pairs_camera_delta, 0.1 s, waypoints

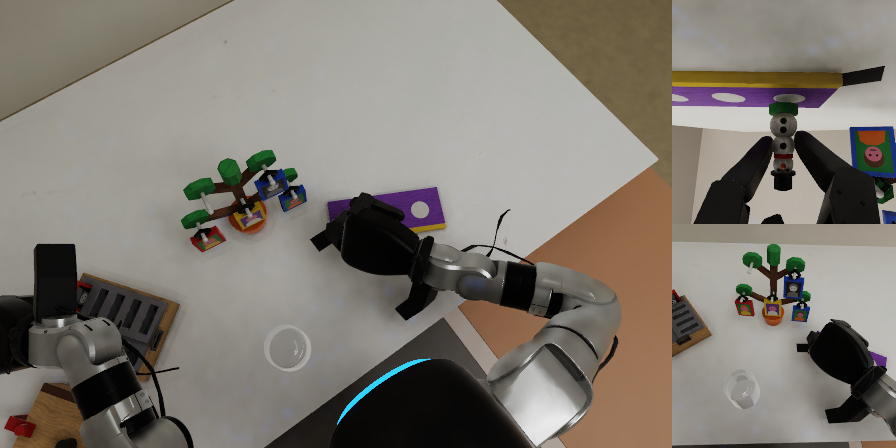R 33 -23 759, -10 -63 77, -99 13 -2, 20, tips -4 84 145, 2 121 142, -47 55 75. L -410 121 674, 11 0 99, -96 -27 10, 24, tips 11 85 134, 12 127 132, 55 59 66. Camera 765, -1 -32 -95

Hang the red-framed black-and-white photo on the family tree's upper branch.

R: position x=-5 y=-2 z=-8 rotation rx=+1.3 ry=-1.0 rz=+0.0 grip=-7 index index_x=+0 index_y=+0 index_z=+0 | L: position x=+0 y=-1 z=+0 rotation rx=+0.1 ry=-0.1 rz=+0.1 grip=+8 thumb thumb_x=+0 thumb_y=+1 thumb_z=+0 index index_x=+0 index_y=+0 index_z=+0 middle middle_x=+0 middle_y=+0 middle_z=+0
